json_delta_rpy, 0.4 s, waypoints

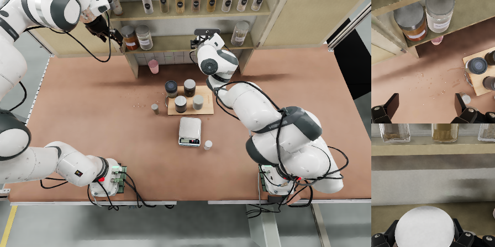R 674 -76 385, 92 -1 -40, -1 -100 1, 78. L 557 375 475, 24 -9 -97, -34 -94 0, 84. Camera -92 24 1048, 36 1 -93, -1 -100 -1

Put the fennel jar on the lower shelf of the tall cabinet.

{"right": {"position": {"x": 0.1, "y": -2.4, "z": 10.5}, "rotation": {"roll": 0.1, "pitch": 0.2, "yaw": -0.1}, "grip": 0.64}, "left": {"position": {"x": 0.1, "y": 0.1, "z": -0.1}}}
